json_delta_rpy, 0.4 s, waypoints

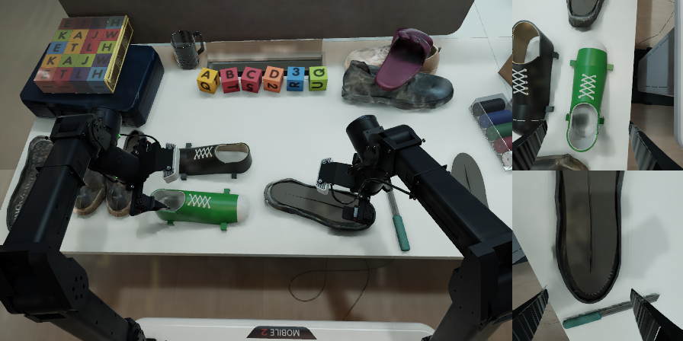R 334 -166 87, 3 10 -99, 97 -23 0, 87. L 324 250 151, 2 -49 -87, -100 -9 3, 87. Camera -1 -4 853, 46 8 -88, 4 -100 -6

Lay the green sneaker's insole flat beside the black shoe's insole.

{"right": {"position": {"x": -1.3, "y": 14.0, "z": -53.0}, "rotation": {"roll": -6.9, "pitch": 0.7, "yaw": -0.8}, "grip": 1.00}, "left": {"position": {"x": -25.3, "y": 14.5, "z": 0.2}, "rotation": {"roll": 1.1, "pitch": 0.4, "yaw": 23.0}, "grip": 1.00}}
